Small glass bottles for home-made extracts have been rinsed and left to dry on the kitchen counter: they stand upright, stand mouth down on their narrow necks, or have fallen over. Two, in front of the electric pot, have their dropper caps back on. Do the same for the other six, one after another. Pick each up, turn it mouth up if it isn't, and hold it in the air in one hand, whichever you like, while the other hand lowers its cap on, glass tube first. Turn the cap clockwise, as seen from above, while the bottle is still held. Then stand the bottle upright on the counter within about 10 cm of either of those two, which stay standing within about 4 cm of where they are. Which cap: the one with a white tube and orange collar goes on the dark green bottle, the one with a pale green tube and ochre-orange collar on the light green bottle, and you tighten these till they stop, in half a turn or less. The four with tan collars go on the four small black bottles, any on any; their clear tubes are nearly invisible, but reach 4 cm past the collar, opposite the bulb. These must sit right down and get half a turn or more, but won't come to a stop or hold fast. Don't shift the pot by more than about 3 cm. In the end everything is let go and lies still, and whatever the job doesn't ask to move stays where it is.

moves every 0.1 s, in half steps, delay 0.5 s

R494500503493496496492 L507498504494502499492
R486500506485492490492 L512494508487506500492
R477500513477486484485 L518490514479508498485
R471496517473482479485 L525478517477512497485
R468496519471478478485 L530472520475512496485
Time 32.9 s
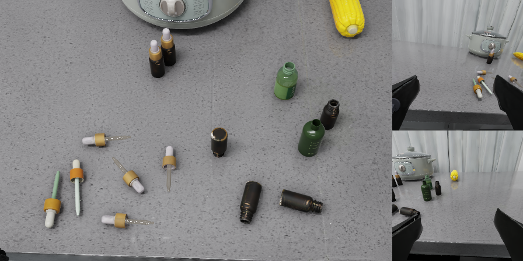C559 R561653292498511599600499502099 L420650296509505599599494491100

R464498522470476475485 L533472524473514495485
R462500525469474473485 L535474529471512496485
R461500527471474474485 L537476533471512496485
R460500529471474474485 L540476536471512496485
R458502533471472474485 L543478538471512496485
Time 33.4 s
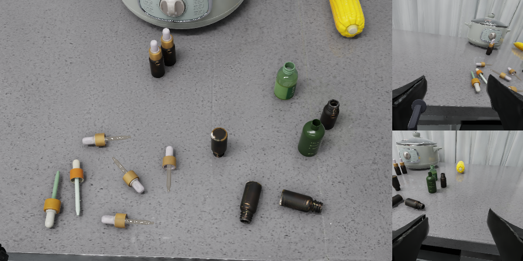C559 R557653293491523597599493511077 L422652298512519597599493489078

R456504533470472475485 L549476541470510498485
R455504535471470478490 L551476544470510498485
R455504535470470480500 L555476551469508500490
R454506533470470480500 L558476553469506500500
R459508531470472480500 L564478555470504502500
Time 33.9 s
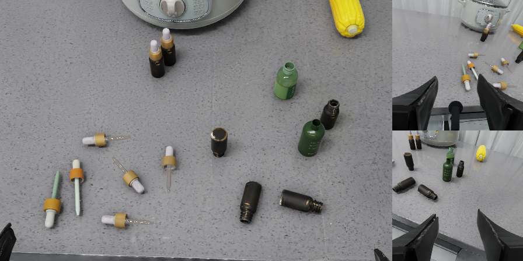C559 R549653298480546587593481531048 L429650304520541589598489483049

R461508527468472479500 L566480554470502502500
R472508515476480485500 L546482537481502502500
R472506510477480488500 L548484534480500503500
R472508510475478487500 L556482536479500505500
R475506505479480489500 L548482529483500502500
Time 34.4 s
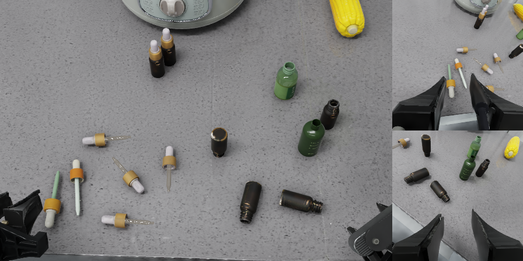C559 R541654306473566571580474554036 L439649313525562574597485480031

R473506504477478488500 L551484528482498504500
R470506505474476489500 L559488530478498507500
R475504501478480491500 L550484521483498507500
R473504500475478492500 L551486519483496507500
R470504501472474490500 L555488519480494508500
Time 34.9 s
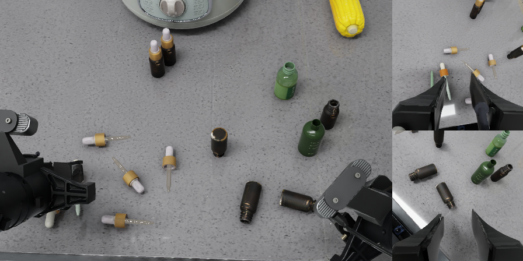C559 R535656313473579555568476569036 L450650323522577560597485483031

R475502496475478492500 L545486514483494507500
R474500493475476492500 L544488511485492508500
R473500491474478493500 L540486509485492508500
R473498491474478493500 L540484509486492509500
R482496482479484496500 L521476499493494505500
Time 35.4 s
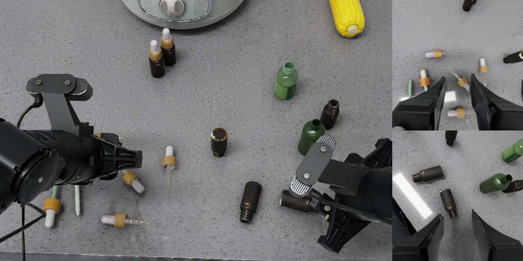C559 R530657318473588540556480581036 L462653331518586548598487487031

R487492477481486497500 L514472494494494503500
R488492476483486498500 L513468493495494504500
R488490476483486498500 L513468493495494504500
R489490474483488498500 L509466491495494504500
R490488472485490499500 L504464488496494503500
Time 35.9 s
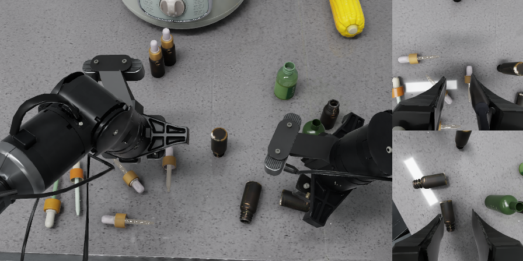C559 R525660323474593525543488589036 L473658337511592537599491493031

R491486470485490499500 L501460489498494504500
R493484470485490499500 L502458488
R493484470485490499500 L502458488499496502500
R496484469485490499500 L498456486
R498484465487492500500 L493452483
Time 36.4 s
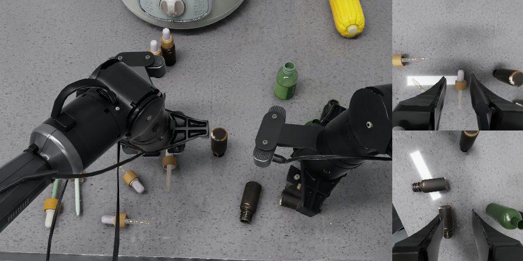C559 R523661325475595518537492593036 L478662339507595531600494497031

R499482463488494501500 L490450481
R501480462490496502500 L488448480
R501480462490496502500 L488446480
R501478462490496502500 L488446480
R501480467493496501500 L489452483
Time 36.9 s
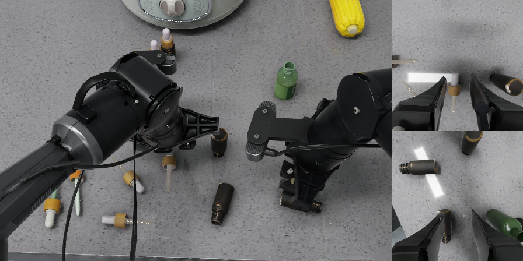C559 R521662327476596513533495594036 L481664341505596529600495499031

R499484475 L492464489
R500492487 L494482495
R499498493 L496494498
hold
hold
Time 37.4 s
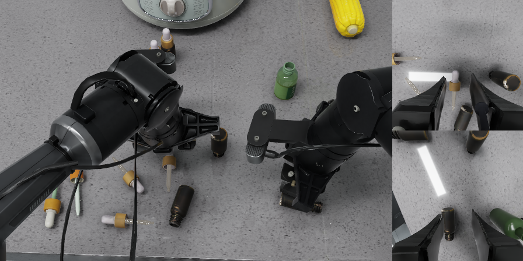C559 R521661325476597510532498595036 L481661339505596529600495499031

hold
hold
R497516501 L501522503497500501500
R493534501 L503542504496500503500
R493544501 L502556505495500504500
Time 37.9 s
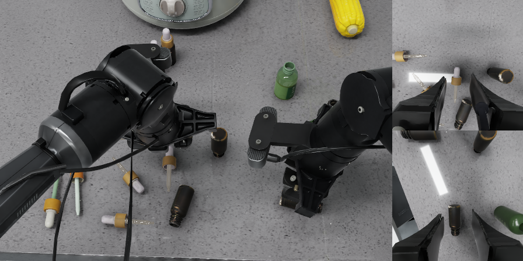C559 R521660322476597508531500595036 L480658338505595530600495499031

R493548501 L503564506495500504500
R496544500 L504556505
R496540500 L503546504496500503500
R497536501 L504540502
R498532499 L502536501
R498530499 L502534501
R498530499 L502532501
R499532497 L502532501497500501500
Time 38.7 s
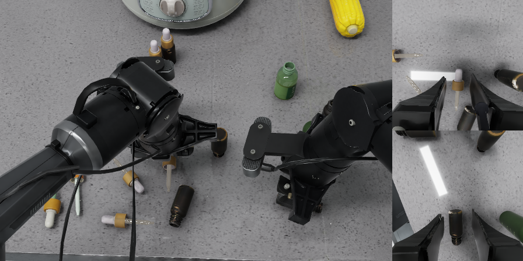C559 R519665322475597509531499595036 L480665339502596528600497500031

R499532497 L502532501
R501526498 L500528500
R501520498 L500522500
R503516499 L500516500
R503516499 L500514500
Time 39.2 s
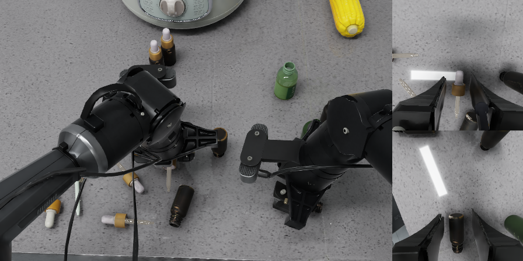C559 R519668322475596509531499595036 L480670339502596527600498500031

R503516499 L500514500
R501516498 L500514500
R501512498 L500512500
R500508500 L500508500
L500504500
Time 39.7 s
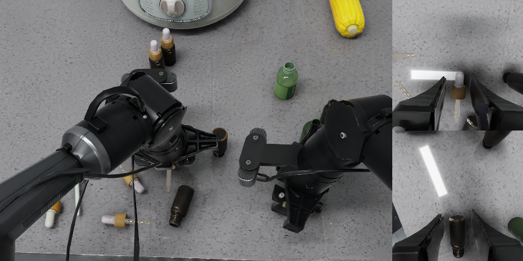C559 R519670322475596509531499595036 L480672339502596527600498500031

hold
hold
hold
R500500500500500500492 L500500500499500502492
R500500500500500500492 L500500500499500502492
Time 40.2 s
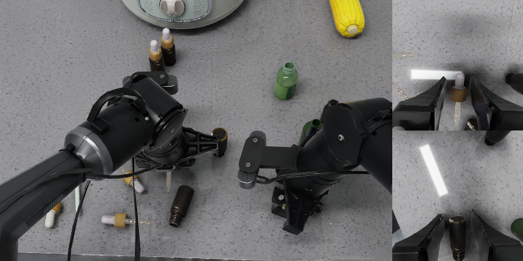C559 R519672322476597509531499595036 L480673339502596526600498500031

R500500500500500500485 L500500500500500500485
R500500500500500500485 L500496500500500500486
R500500500500500500486 L500496500500500500488
R500500500500500500487 L500496500500500500492
R500500500500500500492 L500496500500500500492
R500500500500500500492 L498498499500500500492
R498474499499502502492 L498484499
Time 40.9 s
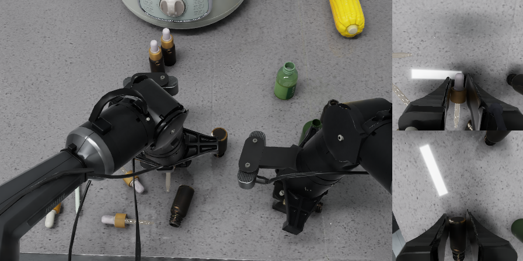C559 R519672322476597509531499595022 L480674339501597526600499500019

R498450499497504501490 L496470498
R488444498492516507490 L495458497500502500490
R479446498489528512490 L493452496503504499490
R471458499485536517490 L483446489508508497490
R464464500483540520490 L474444484512510495490
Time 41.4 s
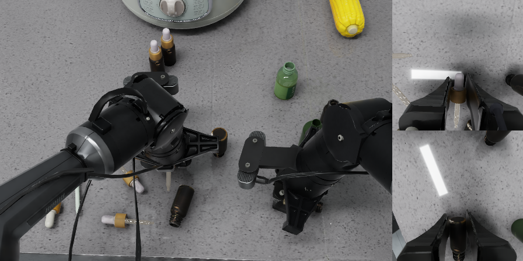C559 R519672322476597509531499595022 L480674339501597526600499500018

R462470499480542521490 L464446482514514494490
R461476498477542522490 L464450483517516493490
R460476500476542521490 L462452487522516493490
R460474500476542521490 L462452487522516491490
R460472500476542521490 L463452488524518492490
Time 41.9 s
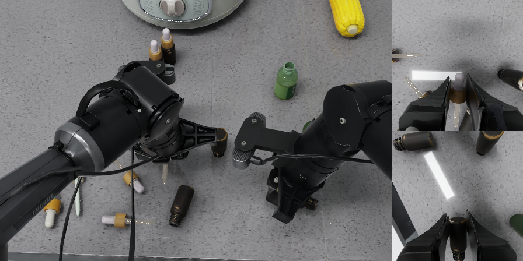C559 R515665322471596506544508590022 L479665338502596528600498498018

R458470499475540523490 L463454490526518493490
R458470499473540522490 L464456491526520493490
R458468499472540524490 L465456493526518493490
R459468497472540524490 L468458492526518493490
R459466497470538523490 L471458492524518492490
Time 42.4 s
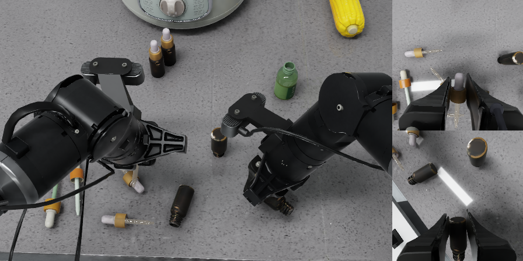C559 R509662322461592502565526571022 L471654333510592538599494488018

R458464499470538523490 L472460493526518493490
R458464499470536523490 L474460493526518493490
R456462498469536525490 L476460494528518494490
R456460498469536525490 L476460494528516494490
R456460498467534526490 L478460495528514494490
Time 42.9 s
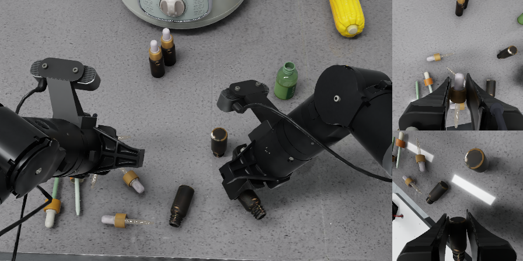C559 R502660322450587499577545544022 L461644328517585550597494476018

R456458498467534526490 L477460497530514495490
R456456498467534526490 L490474506522510496490
R456454498465532525490 L503488515514506494490
R458454499465532525490 L513496523508502493490
R456454498464530526490 L515498523505500494490
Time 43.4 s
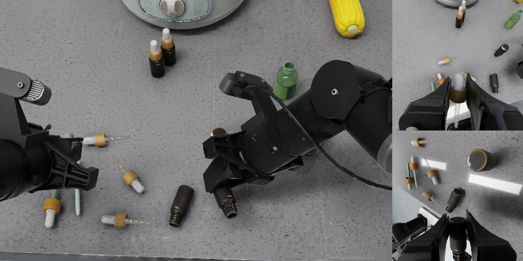C559 R495657323440580496579560513022 L452635323525576560594497465018

R456452498462528525490 L515498523505500494490
R456452498462528525490 L514498525505500494490
R456450498460528525490 L511500522505500496490
R456448498461526527490 L510502516
R456446498459526526490 L504502509
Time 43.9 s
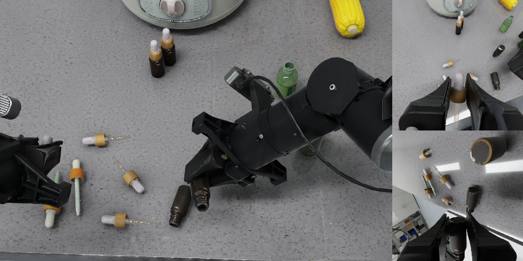C559 R489654323430571495571568479022 L449631320528570565592500460018

R456444498459524526490 L503500504
R456444498459524526490
R456442498459522526490
R457440496458522525490
R457440496458520525490
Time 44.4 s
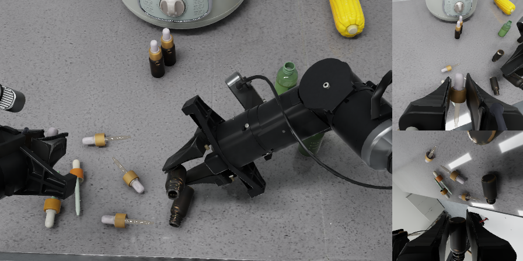C559 R483652323422562493556565447022 L450631323530568567592499460018

R457438496458520525490
R459436497457518527490
R460434495455518526490
R460432495455516526490
R470438493470510523490
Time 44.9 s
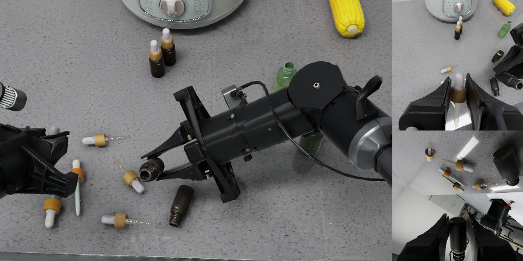C559 R476649324415551492537550422022 L450631323530568567592499460018

R472438493473508522490
R473438491476508521490
R473438491474508520490
R480440492481504519490
R480442490484502519490
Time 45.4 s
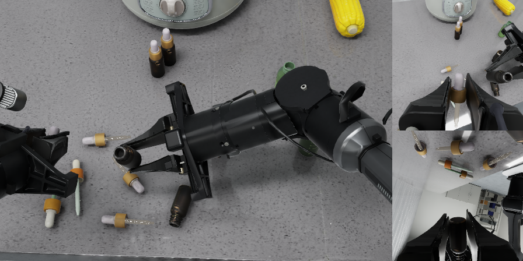C559 R469646324409541493520527406022 L450631323530568567592499460018

R480440490481502519490
R480438492478504520490
R480436492478504520490
R483438489485502519490
R489442487491500518490
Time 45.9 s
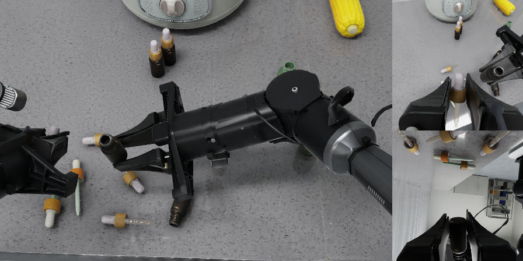C559 R465644325407536494511513401022 L450631323530568567592499460018

R493444487496496516490
R493448487499496515490
R494448486499496515490
R494446486499494515490
R496452487500494513490
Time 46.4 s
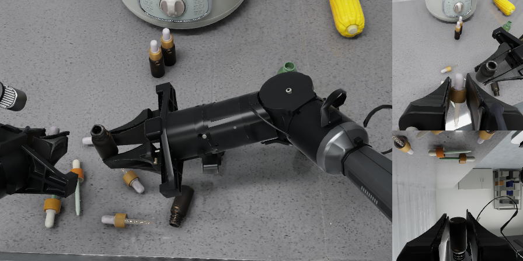C559 R463642325406533495505501400022 L450631323530568567592499460018

R497462487502496510490
R500476491502498505490
R500488496
hold
hold
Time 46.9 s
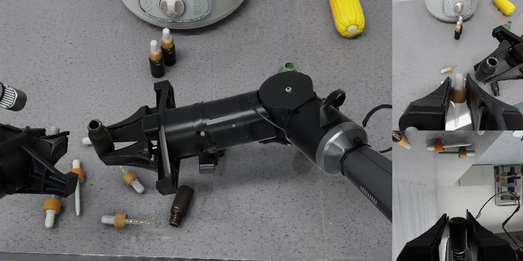C559 R462640325404529495505499400022 L450631323530568567592499460018

hold
L505472507506502497490
L511444513512502495490
L521416520522504491490
L527404523527504487490
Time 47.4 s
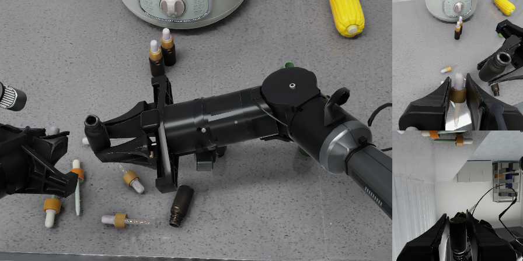C559 R462636324404526494506500400022 L450631323530568567592499460018

L531410523533506483490
L537416524540508483490
L538428522544508480490
L536432517545508478490
L532438508546508476490
L527436500549508476490
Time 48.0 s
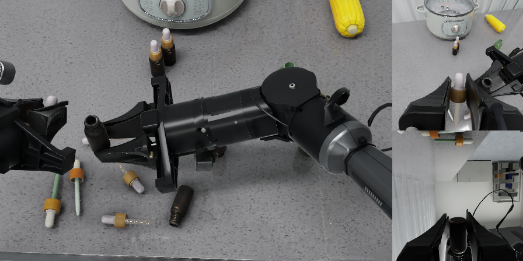C559 R462636324404526494506500400022 L453618326534558574591499459018

L523436494549506476490
L519436490550506474490
L514442482550506474490
L509448478550504474490
L506470471548504473490
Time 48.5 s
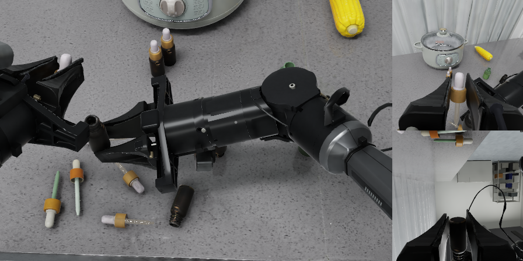C559 R462636324404526494506500400022 L459607331543532584589499455018

L502488470544504476490
L499494475532502481490
L498494477525502486490
L498494479519502490490
L498500483515502492490
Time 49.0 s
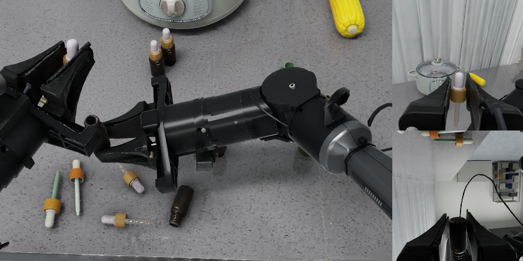C559 R462636324404526494506500400022 L463601330548500587587499452018

L498502483513502493490
L499502484513502493490
L501502485511504492490
L501504485510504494490
L502500488509504496490
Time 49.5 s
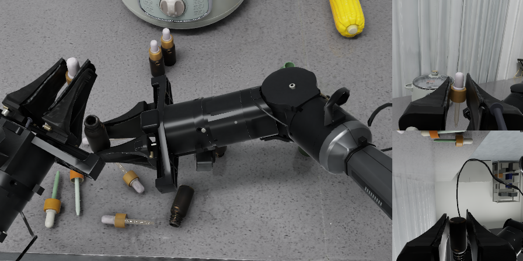C559 R462636324404526494506500400022 L463603327548482586587500451018

L505498491506502497490
L504496493
L505496496
L502496496
L502496496
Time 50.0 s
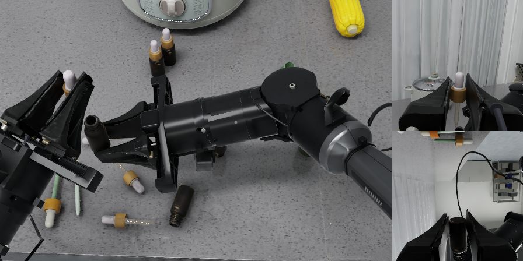C559 R462636324404526494506500400022 L462605325548476584587499450018

L502498496
L501498498
hold
hold
hold
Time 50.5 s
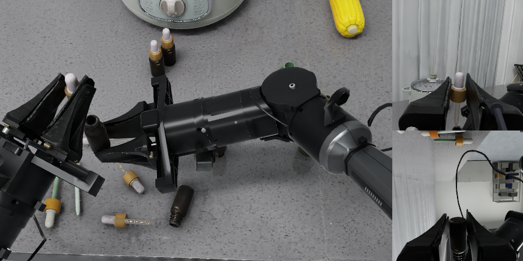C559 R462636324404526494506500400022 L463605324549474584586499449018

L500504500
L500508500
L500514500
L500516500
L500514500
L500514500
L500514500
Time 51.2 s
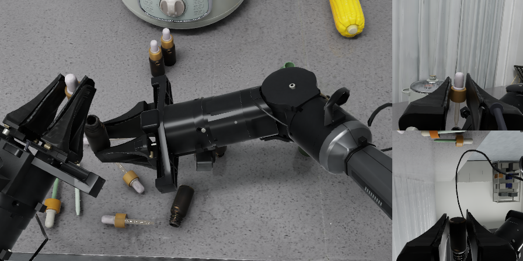C559 R462636324404526494506500400022 L463605324549473583586499449018

L500512500
L502518501
L500518500
L500514500
L500516500
